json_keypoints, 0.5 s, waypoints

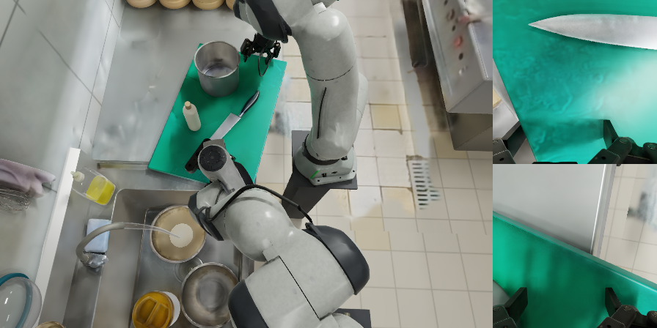R 227 -728 46, 27 7 -96, -95 -14 -28, 88. L 334 -237 25, 2 -20 -98, -53 -83 17, 88. Camera 232 110 1079, 1 -35 -94, -100 -4 0
{"right": {"points": [194.5, -736.6, 160.8, 278.0, -720.0, 60.5, 175.6, -735.6, 30.7]}, "left": {"points": [332.2, -212.5, 142.9, 305.8, -282.0, 34.3, 362.7, -192.1, 16.5]}}

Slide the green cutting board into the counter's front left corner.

{"right": {"points": [193.1, -738.6, 150.1, 273.3, -719.5, 47.6, 170.3, -736.5, 20.6]}, "left": {"points": [326.2, -242.0, 156.2, 299.9, -316.3, 50.8, 357.5, -227.8, 29.2]}}
